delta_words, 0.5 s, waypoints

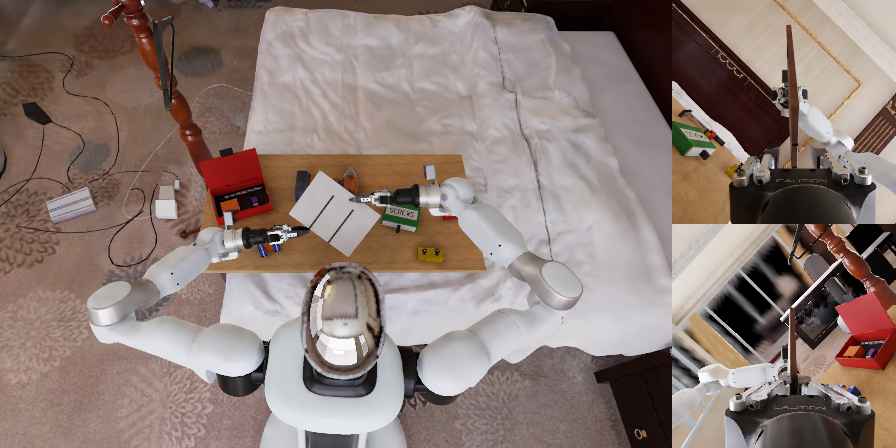R 55 961 655, -99 11 1, 9 72 69, 8. L -81 1037 594, 98 -17 5, -9 -71 -70, 39. Camera 1376, 1 86 51, 100 -1 0

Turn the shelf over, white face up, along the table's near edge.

R up 4 away 1 tipaway 0 close 8 L right 42 up 8 near 1 tipaway 0 open 1
